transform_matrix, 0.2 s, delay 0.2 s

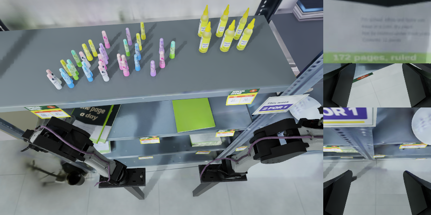R 109 -512 223, 83 -1 -56, 1 -100 3, 87. L 200 476 19, 63 -24 -74, -34 -94 2, 79. Camera -171 49 931, 50 -1 -87, -5 -100 -1
right matrix: 0.563 0.007 0.826 0.109 0.025 -1.000 -0.008 -0.512 0.826 0.026 -0.563 0.223; gripper: 0.087
left matrix: 0.703 -0.336 0.627 0.200 -0.233 -0.942 -0.243 0.476 0.672 0.024 -0.740 0.019; gripper: 0.079

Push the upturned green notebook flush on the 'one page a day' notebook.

right matrix: 0.562 0.007 0.827 0.109 0.025 -1.000 -0.008 -0.512 0.826 0.025 -0.562 0.224
left matrix: 0.680 -0.336 0.652 0.208 -0.228 -0.942 -0.247 0.474 0.697 0.019 -0.717 0.023; gripper: 0.080
